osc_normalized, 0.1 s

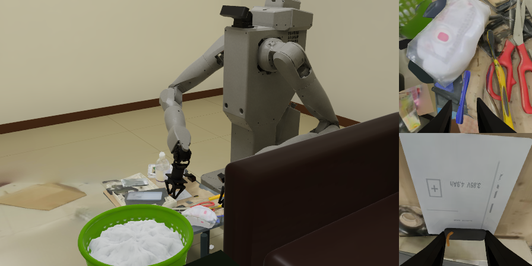R 495 -7 20, 24 -5 -97, 3 100 -5, 43. L 394 250 62, 68 -15 -71, -22 -98 0, 27. Camera 1373 1485 967, -54 -77 -34, -82 57 0

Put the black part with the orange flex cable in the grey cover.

[-0.032, 0.010, 0.043, 0.004, 0.002, 0.005, 0.25, 0.000, 0.000, 0.000, 0.000, 0.000, 0.000, 0.39]
